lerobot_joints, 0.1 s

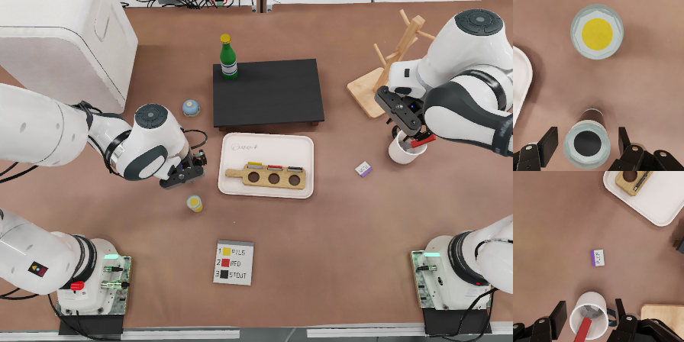R joints 33 -31 -1 -151 -1 119 -90, 307 -336 262, 0 0 -100, 83 56 0, 58. L joints -28 2 -17 -160 -2 162 117, 272 253 52, 0 0 -100, -35 94 0, 68. Camera -96 26 1037, 35 1 -94, -1 -100 -2
{"right_j1.pos": 32.6, "right_j2.pos": -31.3, "right_j3.pos": -1.0, "right_j4.pos": -151.4, "right_j5.pos": -0.9, "right_j6.pos": 119.4, "right_j7.pos": -90.0, "right_grip.pos": 66, "left_j1.pos": -27.8, "left_j2.pos": 2.3, "left_j3.pos": -17.3, "left_j4.pos": -159.6, "left_j5.pos": -1.5, "left_j6.pos": 162.1, "left_j7.pos": 116.7, "left_grip.pos": 78}

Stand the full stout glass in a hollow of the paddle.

{"right_j1.pos": 32.6, "right_j2.pos": -31.3, "right_j3.pos": -1.0, "right_j4.pos": -151.4, "right_j5.pos": -0.9, "right_j6.pos": 119.4, "right_j7.pos": -90.0, "right_grip.pos": 66, "left_j1.pos": -27.9, "left_j2.pos": 2.0, "left_j3.pos": -17.3, "left_j4.pos": -159.8, "left_j5.pos": -0.7, "left_j6.pos": 161.7, "left_j7.pos": 115.7, "left_grip.pos": 32}
